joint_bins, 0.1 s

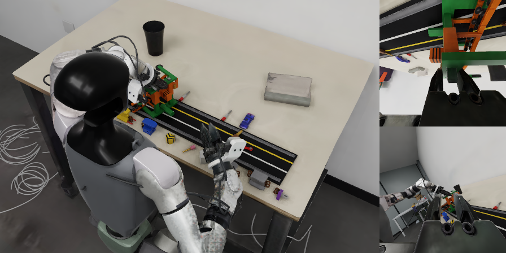R joints 13 -42 8 -19 76 -2 47, 240 -107 172, 55 75 37, 81 -37 -46, 22. L joints -80 66 -70 -1 56 -45 -42, 363 135 115, 63 -14 -77, 22 98 0, 22. Camera -354 -464 923, 56 39 -73, 57 -82 0

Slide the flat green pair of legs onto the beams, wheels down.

128 128 129 124 124 128 112 66 127 127 128 129 128 127 128 102
